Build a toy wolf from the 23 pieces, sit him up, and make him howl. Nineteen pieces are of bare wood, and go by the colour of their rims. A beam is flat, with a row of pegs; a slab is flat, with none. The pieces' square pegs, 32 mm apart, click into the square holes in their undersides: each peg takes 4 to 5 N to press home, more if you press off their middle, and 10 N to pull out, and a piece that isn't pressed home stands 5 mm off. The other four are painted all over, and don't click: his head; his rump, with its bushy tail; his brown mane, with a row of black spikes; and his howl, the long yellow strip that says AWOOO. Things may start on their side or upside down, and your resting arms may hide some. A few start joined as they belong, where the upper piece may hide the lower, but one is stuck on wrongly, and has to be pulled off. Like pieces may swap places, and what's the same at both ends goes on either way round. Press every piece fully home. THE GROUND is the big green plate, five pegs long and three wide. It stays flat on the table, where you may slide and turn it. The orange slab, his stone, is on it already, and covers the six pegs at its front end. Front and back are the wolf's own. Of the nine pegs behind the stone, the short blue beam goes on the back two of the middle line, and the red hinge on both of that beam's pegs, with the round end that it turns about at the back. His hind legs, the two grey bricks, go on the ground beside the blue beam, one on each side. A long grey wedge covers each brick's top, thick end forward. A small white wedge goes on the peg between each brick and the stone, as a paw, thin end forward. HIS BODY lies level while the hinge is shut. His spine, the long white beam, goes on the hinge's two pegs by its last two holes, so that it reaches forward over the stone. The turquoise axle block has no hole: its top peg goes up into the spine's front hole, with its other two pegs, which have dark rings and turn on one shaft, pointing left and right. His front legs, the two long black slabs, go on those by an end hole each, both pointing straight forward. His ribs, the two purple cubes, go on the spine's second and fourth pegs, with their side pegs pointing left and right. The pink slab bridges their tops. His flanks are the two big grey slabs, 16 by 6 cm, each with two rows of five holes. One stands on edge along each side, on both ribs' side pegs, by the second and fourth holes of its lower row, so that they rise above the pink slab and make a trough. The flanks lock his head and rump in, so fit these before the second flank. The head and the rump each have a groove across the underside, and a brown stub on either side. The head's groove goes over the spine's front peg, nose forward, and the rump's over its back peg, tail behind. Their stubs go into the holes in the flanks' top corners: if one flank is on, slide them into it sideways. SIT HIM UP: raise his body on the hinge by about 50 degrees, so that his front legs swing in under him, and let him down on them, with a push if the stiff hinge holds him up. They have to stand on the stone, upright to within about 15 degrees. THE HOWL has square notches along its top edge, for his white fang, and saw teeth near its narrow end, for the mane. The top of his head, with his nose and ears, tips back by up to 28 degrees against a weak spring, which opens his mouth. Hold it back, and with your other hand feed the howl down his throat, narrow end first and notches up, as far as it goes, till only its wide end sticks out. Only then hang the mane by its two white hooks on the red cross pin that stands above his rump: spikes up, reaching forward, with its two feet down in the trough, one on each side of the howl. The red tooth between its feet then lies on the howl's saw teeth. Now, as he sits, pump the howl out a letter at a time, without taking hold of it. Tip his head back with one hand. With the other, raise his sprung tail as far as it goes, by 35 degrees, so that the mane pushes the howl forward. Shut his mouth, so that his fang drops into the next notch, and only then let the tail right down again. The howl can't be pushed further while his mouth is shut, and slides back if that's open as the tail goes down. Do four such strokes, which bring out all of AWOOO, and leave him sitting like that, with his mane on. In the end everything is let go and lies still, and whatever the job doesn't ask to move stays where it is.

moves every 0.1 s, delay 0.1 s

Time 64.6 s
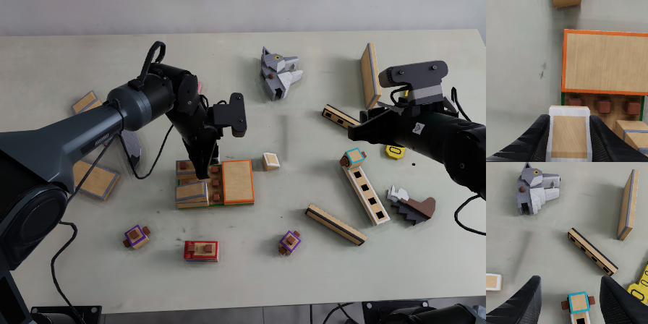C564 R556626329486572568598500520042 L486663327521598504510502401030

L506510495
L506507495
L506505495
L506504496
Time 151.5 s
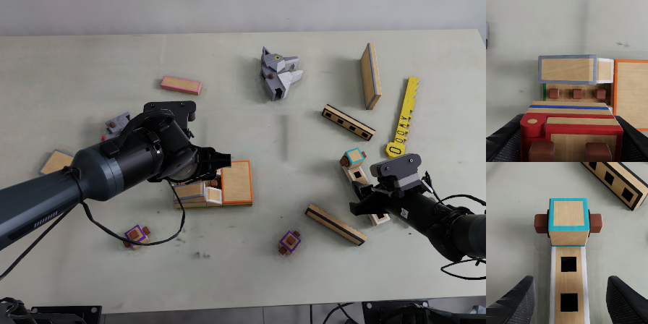C564 R565671317475571566594501534052 L474651314498596529600501506063

L498506508
L498506508502499500490
L498506507
L499503506
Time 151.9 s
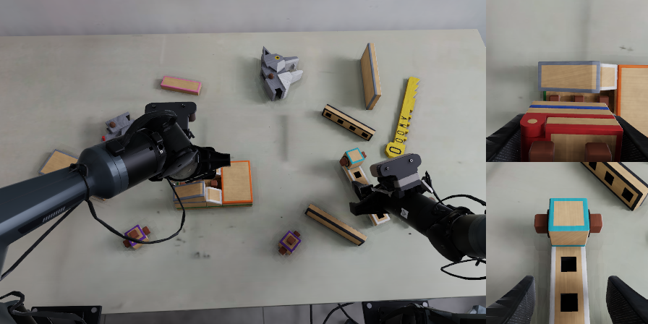C564 R565671317475571566594501534052 L474654316497595530600501506063

L499501505
L500499504
L500498503
L500498502
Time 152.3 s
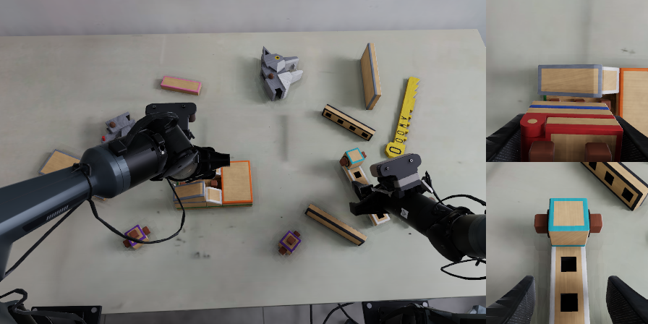C564 R565671317475571566594501534052 L473655317497595531600501506063

L499498503
L499498503
L500498503
L500498502
L500498502
L500498502
L500498502
L500498502
L500498502
L500498502
L500498502
L500499501
L501498501
L501498501
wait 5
L501499501502500500490
L502500501
L502502501
L502504500
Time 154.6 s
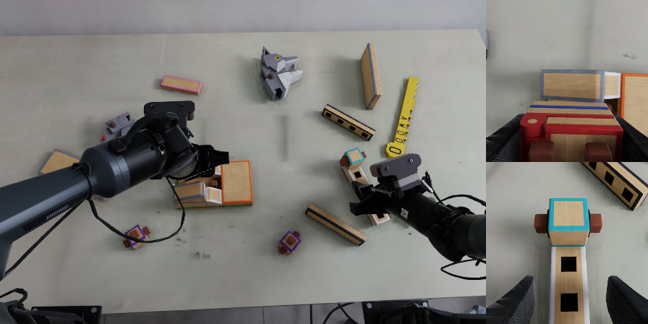C564 R565671317475571566594501534052 L473654318497595532600501508063

L502504499
L501505498
L500507497
L500507497
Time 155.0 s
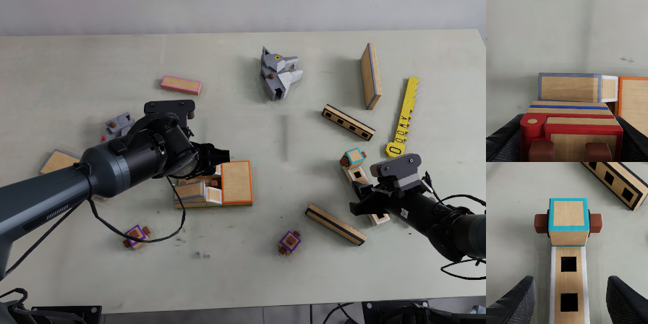C564 R565671317475571566594501534052 L474654318497594533600500508063

L500507497
L500507497
L500507495
L500506493
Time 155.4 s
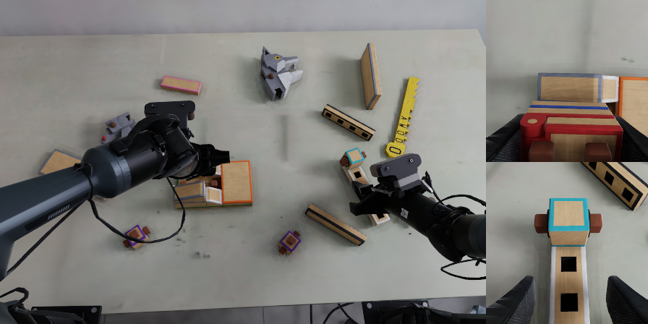C564 R565671317475571566594501534052 L474655318497594533600500508063

L501505493
L501504493
L501503495
L500503496
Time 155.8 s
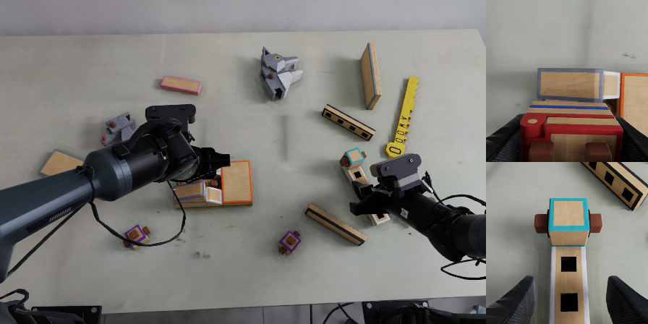C564 R565671317475571566594501534052 L474656317497594533600500508063

L499504498496500501490
L498505500492500501490
L499505500489500500490
L498505499488500500490
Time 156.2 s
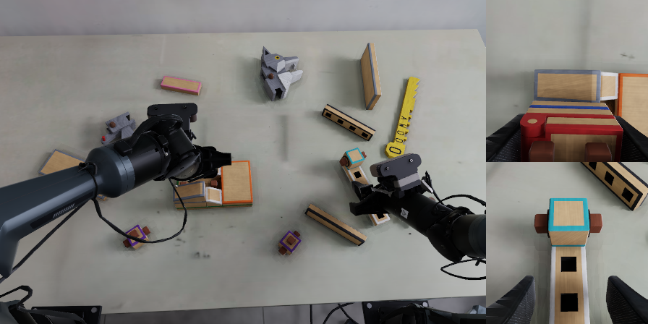C564 R565671317475571566594501534052 L474657318498595530600500507063

L498506498488500500490
L498506498488501500490
L499506498490501501490
L498508497492500501490
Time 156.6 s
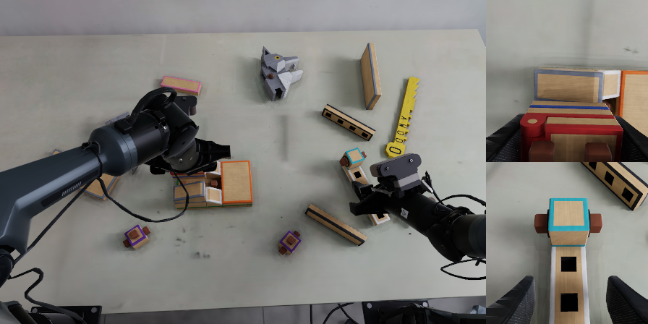C564 R565671317475571566594501534052 L474657319498598520600500507063

L498511496495500501490
L498513496496500501490
L498516496496500501490
L498519496496500501490
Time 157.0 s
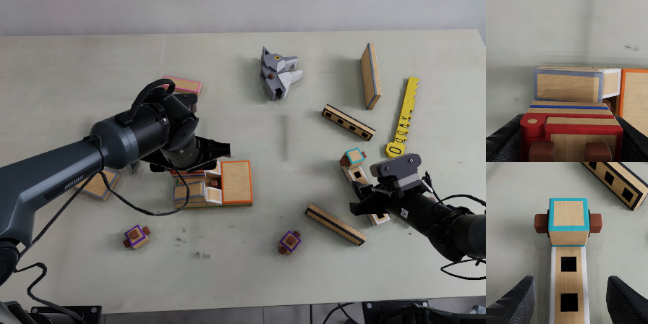C564 R565671317475571566594501534052 L474657319499598518600500507063

L498520496496500501490
L500500500500500500490
hold
L500503499
L500503499
L500499499
L500496498
L500493498
L499490497
L498489495502500501490
L498489493505500502490
L497489492509499502490
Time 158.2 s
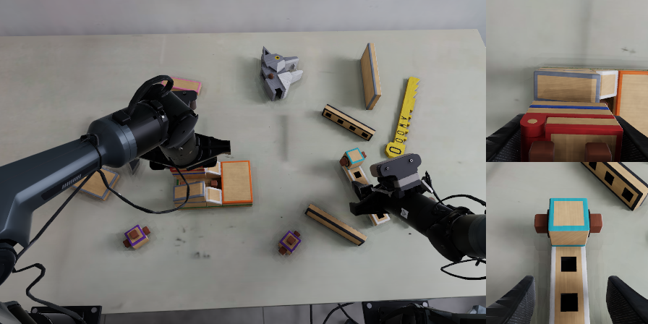C564 R565671317475571566594501534052 L474655320499598519600500508063

L497492489510500503490
L498497492509500502490
L500501495507500501490
L500502497504500500490
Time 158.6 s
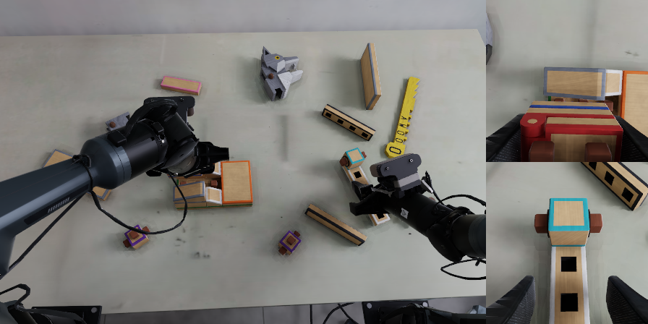C564 R565671317475571566594501534052 L473653317495596529600503508063

L501500498
L501498498
L501498498
L501498497
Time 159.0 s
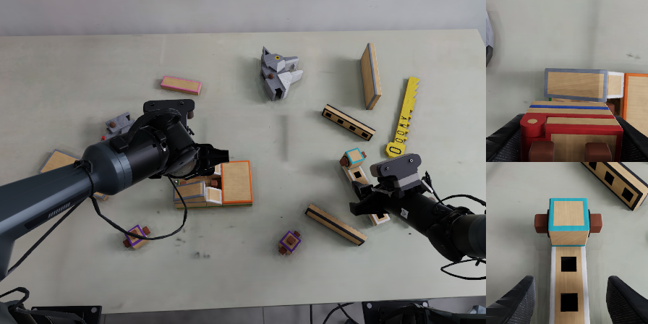C564 R565671317475571566594501534052 L473654317494595531600503509063

L501498497
L501498497
L501498497
L501498498
L500499498
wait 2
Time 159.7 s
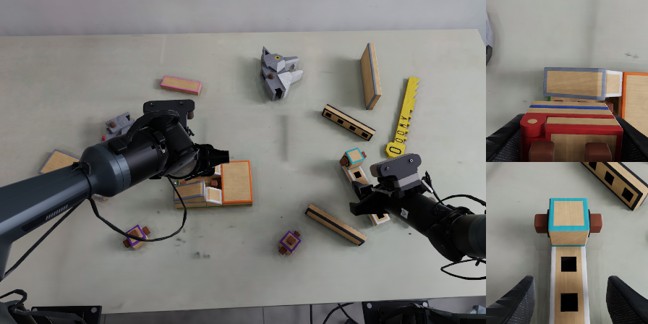C564 R565671317475571566594501534052 L473653317495595531600503509063

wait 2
L502499500
L503499500501502500490
L502503500
L502506501
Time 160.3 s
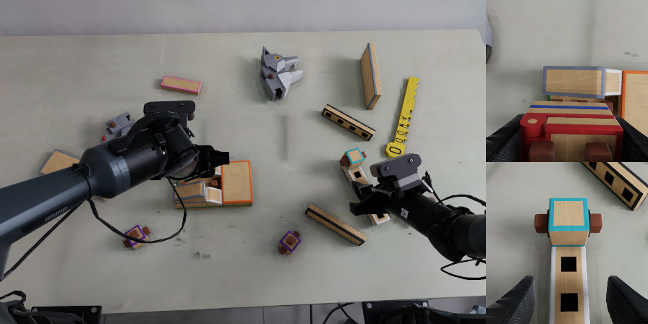C564 R565671317475571566594501534052 L473653316495595532600502508063

L501508501
L500507501
L500507500
L500507500
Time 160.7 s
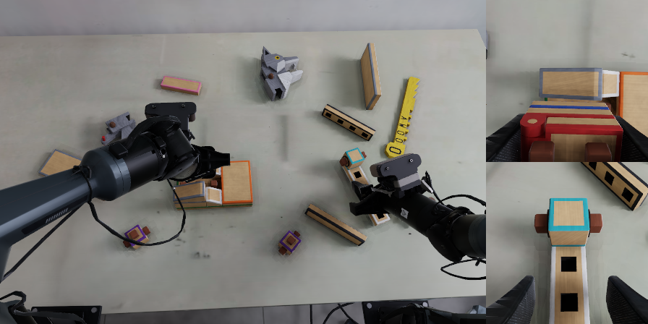C564 R565671317475571566594501534052 L474654317496594533600501507063

L500507500
L499507499
L499508499
L499508498
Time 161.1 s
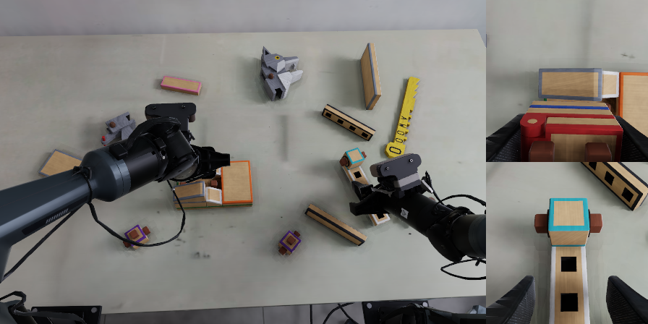C564 R565671317475571566594501534052 L474655317497594533600501507063

L500507496
L500507495
L500506495
L500504497
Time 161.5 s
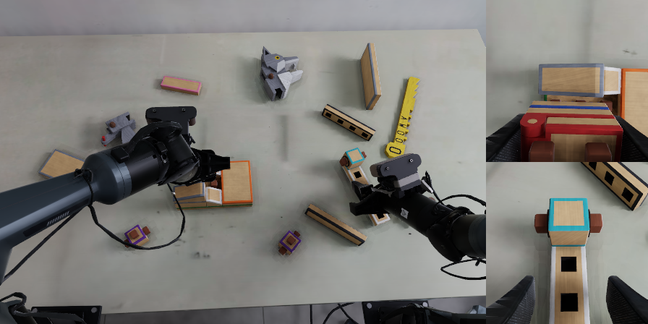C564 R565671317475571566594501534052 L474656316496594533600502507063

L500504498
L499505500495499500490
L498506502491499500490
L498507503488500500490
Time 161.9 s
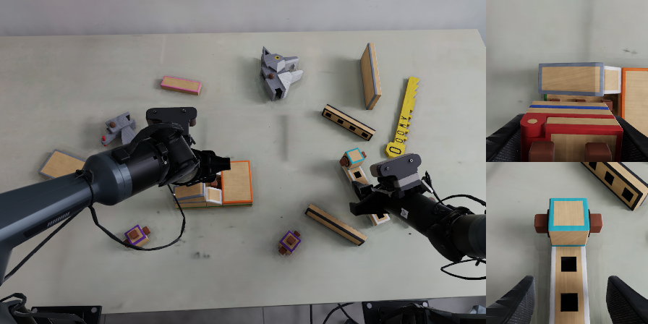C564 R565671317475571566594501534052 L474656316497595532600501506063

L497507502487499501490
L497508501487499501490
L498507500487499501490
L498508500490500501490
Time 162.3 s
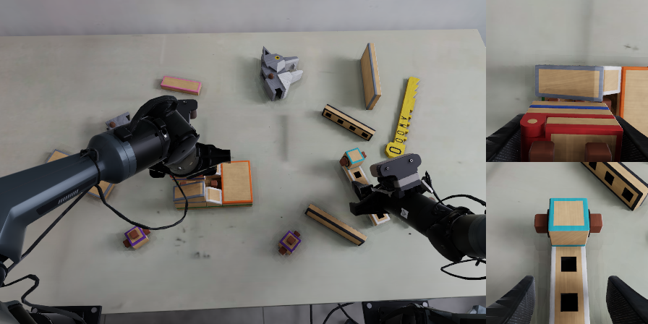C564 R565671317475571566594501534052 L474657317498598522600501507063

L498508499492500501490
L498510499494499501490
L498512499496499501490
L498513499497499501490
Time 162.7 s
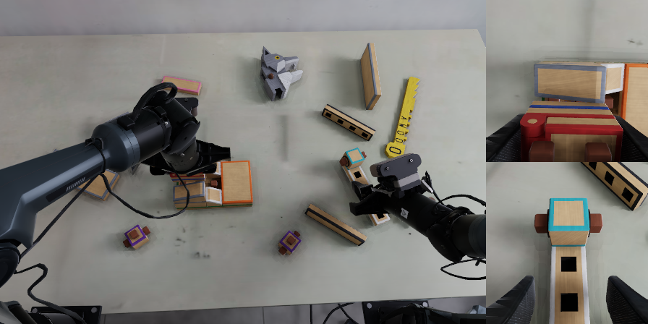C564 R565671317475571566594501534052 L474658318497599516600502506063

L499513499497499501490
L499513499497499500490
L499514498
L499515498
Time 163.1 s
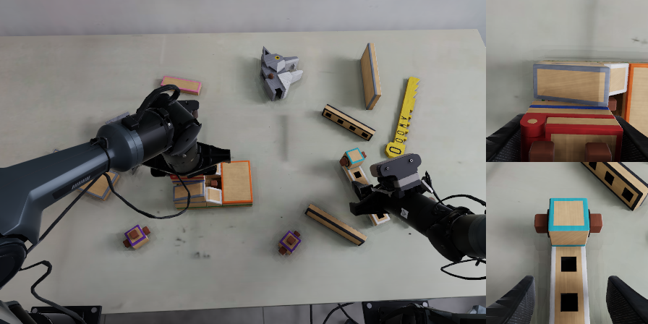C564 R565671317475571566594501534052 L474660318497599516600502506063

L500515498498500500490
L500513498
L500514498497500501490
L499516498497500501490
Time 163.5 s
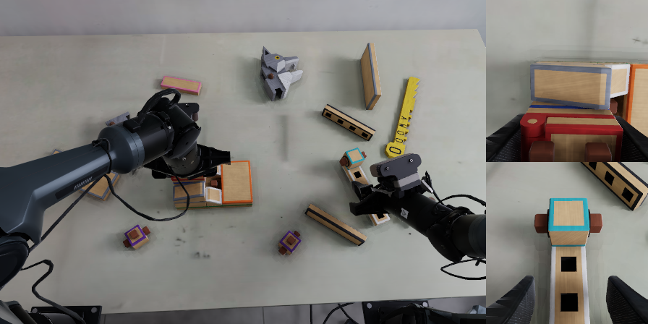C564 R565671317475571566594501534052 L474662318498599516600501506063

L499516498497499501490
L498513497
L498514497
L498515497
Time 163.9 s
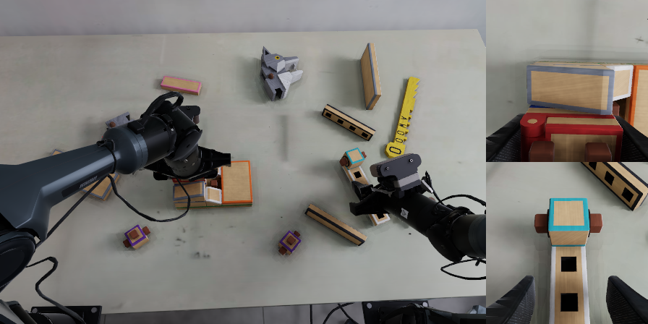C564 R565671317475571566594501534052 L474665318498599516600501506063

L498513497
L498512497497499501490
L498512497497500501490
L498512497497500501490
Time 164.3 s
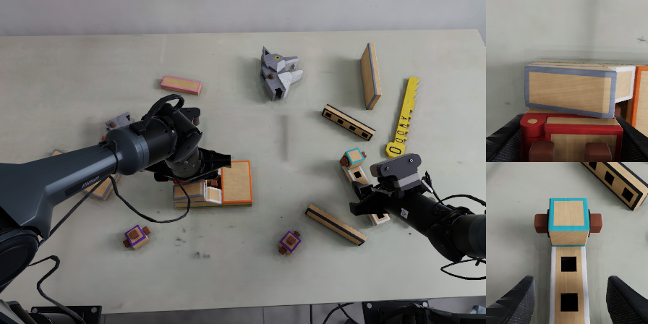C564 R565671317475571566594501534052 L474666318498599516600501506063

L497511497497500501490
L497512497497499501490
L498512497497499501490
L498513497497500502490
L498514498497500502490
L498514498497500501490
L498515498497500501490
L498512497
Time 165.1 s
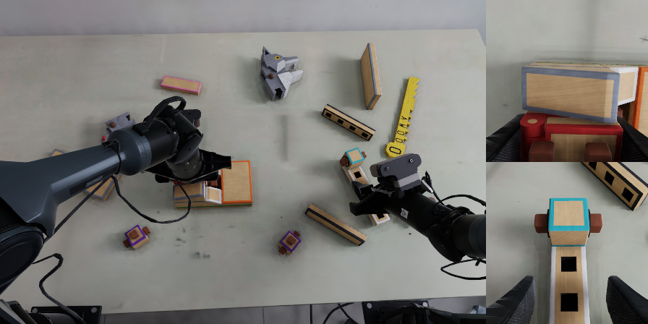C564 R565671317475571566594501534052 L474668318498599515600501506063

L498511497
L498511497
L498511497
L498511497
L498510497
L498510497
L498510497
L498510497
L498510497
L498506497
L498502497
L498498497
L498495497
L498491498
L499488498
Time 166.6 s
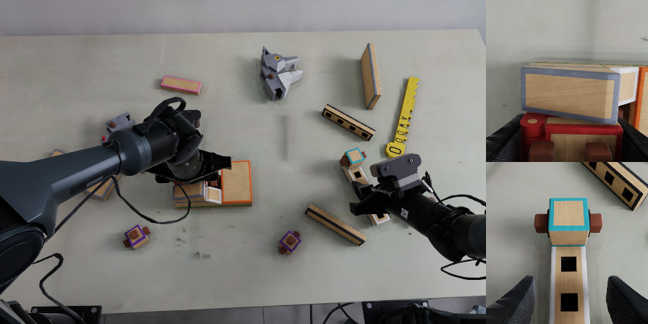C564 R565671317475571566594501534052 L474668318498599515600501506063

L499485498
L500483498500500500490
L500482499
L499481500
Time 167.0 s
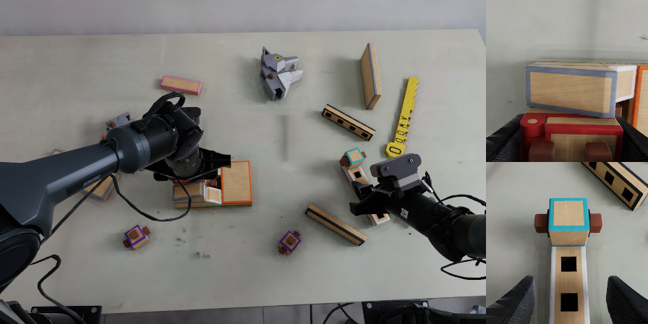C564 R565671317475571566594501534052 L474665318497599515600502506063

L499482500
L500482500
L500481500
L500481500
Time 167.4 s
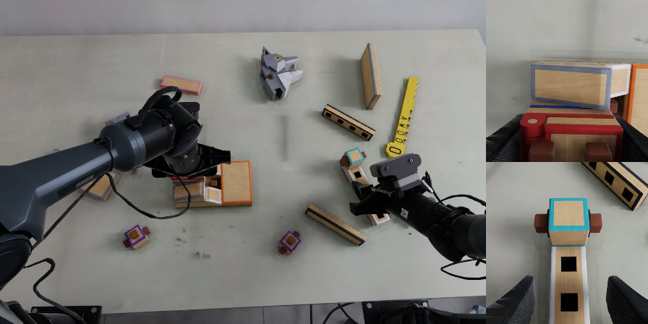C564 R565671317475571566594501534052 L474661318497599515600502506063

L501481499500499499490
L501481499
L501483499503499499490
L500484498506500500490
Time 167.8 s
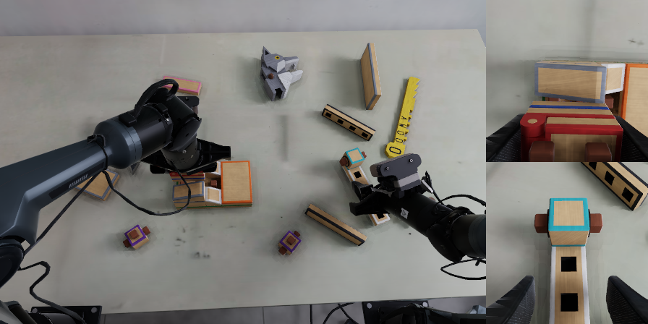C564 R565671317475571566594501534052 L474657318497599516600502506063

L499486497510500500490
L497489497512500501490
L498494499511500501490
L499498501509500500490
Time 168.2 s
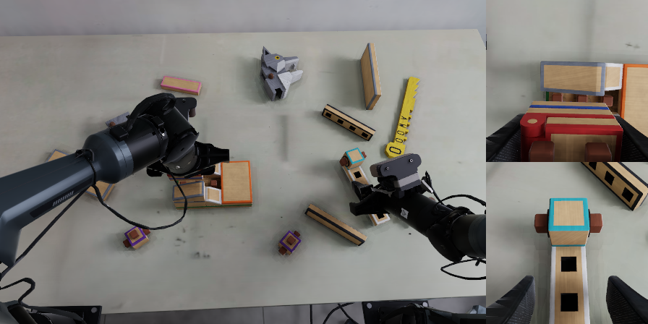C564 R565671317475571566594501534052 L473654317496597525600503506063

L500499501505500500490
L500497501503500500490
L501496501
L500496501
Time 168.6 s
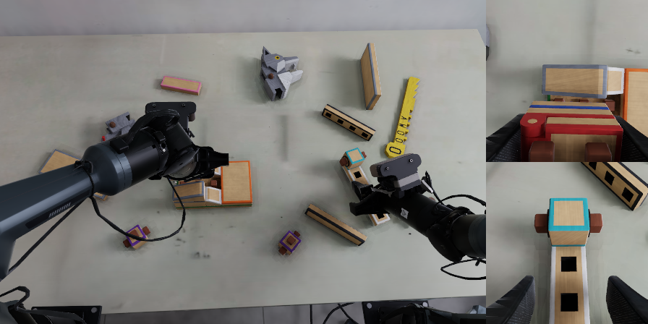C564 R565671317475571566594501534052 L473655317495595530600503506063

L500496501
L500496501
L500496501
L500496501
L500496501
L500496501
L500496501
L500497500
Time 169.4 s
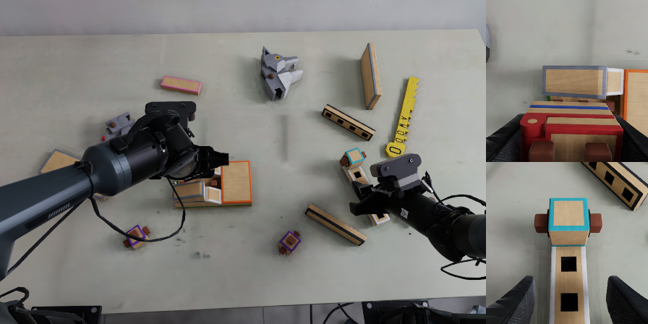C564 R565671317475571566594501534052 L473655317495595530600503506063

L500498500
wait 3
L501499501
L501500502501500499490
L501502502
L501505501
L500506501
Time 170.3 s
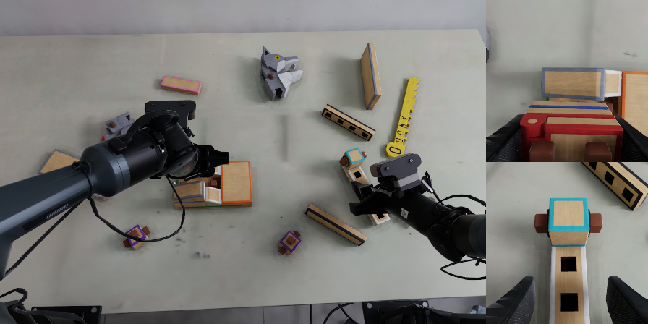C564 R565671317475571566594501534052 L473654317496595532600502506063

L500506500
L500505500
L500505500
L500506500
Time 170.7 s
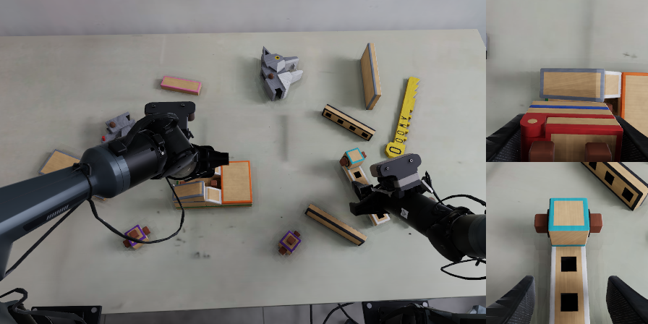C564 R565671317475571566594501534052 L473655317497595532600501506063

L500506500
L500506498
L500506496
L500506495
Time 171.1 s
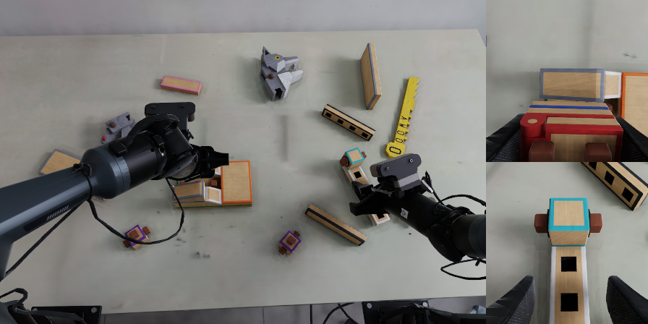C564 R565671317475571566594501534052 L473656317497595532600501506063

L500504495
L500503497
L500503498
L500504500496500500490
